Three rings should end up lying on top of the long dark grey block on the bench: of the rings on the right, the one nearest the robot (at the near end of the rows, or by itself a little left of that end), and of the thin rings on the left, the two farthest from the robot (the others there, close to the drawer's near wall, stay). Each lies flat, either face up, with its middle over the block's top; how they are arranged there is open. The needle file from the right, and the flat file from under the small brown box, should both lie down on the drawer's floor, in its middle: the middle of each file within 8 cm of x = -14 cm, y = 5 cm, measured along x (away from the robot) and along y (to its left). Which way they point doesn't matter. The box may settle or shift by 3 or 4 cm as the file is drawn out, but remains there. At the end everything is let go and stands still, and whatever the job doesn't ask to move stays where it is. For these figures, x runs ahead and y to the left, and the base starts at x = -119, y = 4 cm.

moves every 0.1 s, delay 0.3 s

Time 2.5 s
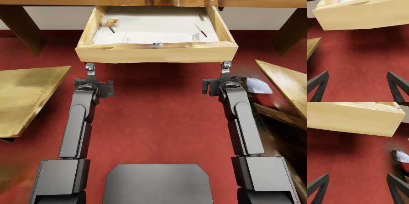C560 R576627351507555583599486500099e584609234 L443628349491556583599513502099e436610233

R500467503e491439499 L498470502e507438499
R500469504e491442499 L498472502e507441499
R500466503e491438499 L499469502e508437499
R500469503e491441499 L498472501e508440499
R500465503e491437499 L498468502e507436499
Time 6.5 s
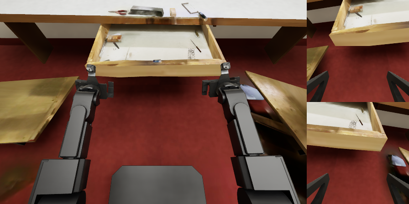C560 R576629351507554584599485501099e584609234 L443630349491555583599514501099e436610233

R499482500e495468499 L499483500e505468499
R500482500e496470499 L500483500e504470499
R500482500e498473499 L500483500e502473499
R500484500e498476499 L500483500e502476499
R500484499e499479499 L500482500e501479500
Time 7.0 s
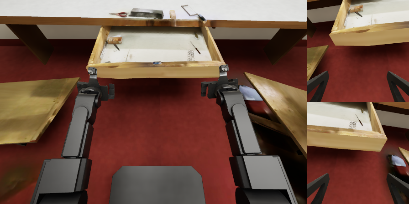C560 R576632351507554584599486501099e583610234 L442634349491555583599514501099e437610232

R500484500e499482499 L500483500e501481500
R500486500e499485499 L500486500e501484500
R499489500e499488499 L500489501e501487500
R499492500e499490499 L500491501e501490500
R499495500 L500495500
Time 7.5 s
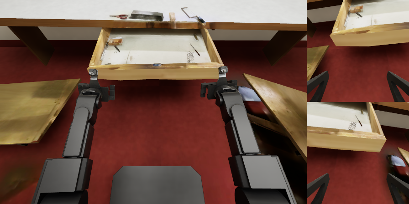C560 R576634351507555584599486500099e583610234 L442635349491556583599514501099e438610232

R499497500 L501498500
hold
L501498501
L500498501
hold
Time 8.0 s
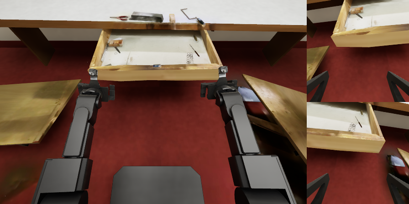C560 R576634351507555584599486500099e583610234 L442635349491556582599514501099e438610232

hold
R498500488496500501492 L503498490497500499492
R497500477493500501492 L506499479493500499492
R496497463490501502482 L511496466489500498481
R496500452486502503487 L513498457486500497486
R495496448486501504478 L515494454487500496478
R494494448486501504486 L515492454487500496486
R495493447485502504477 L515493454486500496478
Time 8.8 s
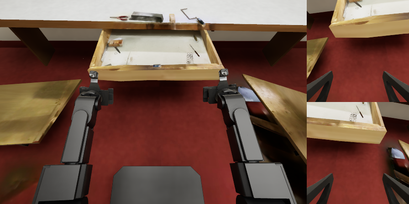C560 R575635339508568573599487501077e583610227 L445636338491569572599512500077e439610227

R494494447485502504486 L515493454486500496486
R494494448486501504485 L515493454486500496485
R494495448485501504494 L516494453486499496493
R496496449485502503500 L516495454486500496500
R495496451487502504500 L516495456487500496500
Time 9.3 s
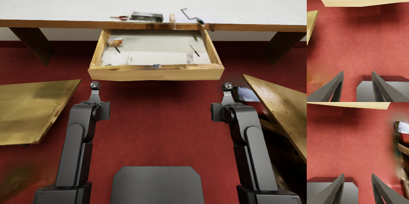C560 R572635315505585552600493502045e582610213 L450636317495586551600507499046e441611216

R495497459489501503500 L514495463489500496500
R497497466491501502500 L513496469491501496500
R498496484496501502500 L510497484496501498500
R498497494e506496496 L506498493
R499499498e506497500 L505499497
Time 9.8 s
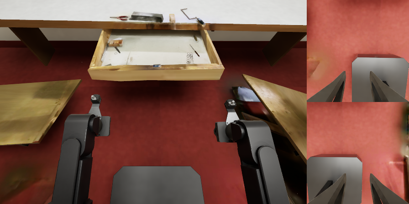C560 R570635290502596527600498500040e581608201 L456634296499596528600501500041e444610207

R499499498 L505499497
R501499497 L505499497
R501499497 L504499497
R501499498 L503499497
L502500498
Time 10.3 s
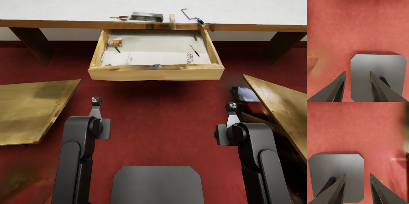C560 R569634289500596527600500499040e581607200 L456634294499596527600501500041e445610206

hold
hold
hold
hold
B505500501
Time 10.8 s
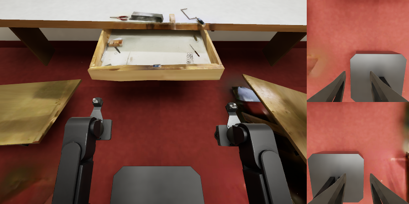C560 R569634288500597526600500499040e582607200 L457634294500596527600500500041e445610206

B510500501
B515501500
B519501500
B521501500
B521501500
B521501500
B521501500
B521501500
B521501500
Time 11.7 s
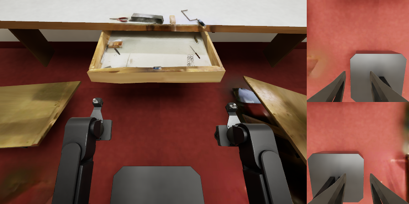C560 R569634288500597526600500499040e582607199 L457634294500596527600500499041e445610205

B521502500
B521502500
B521502500
B521502500
B521502500
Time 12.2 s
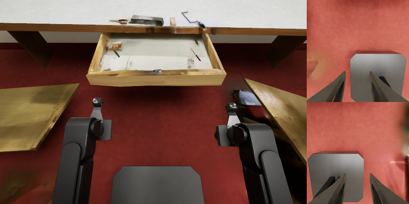C560 R569634288500597526600500499040e582607199 L457634294500596527600500499041e445610205

B521501500
B521501500
L500498501 B521501500
B521502500
B521502500
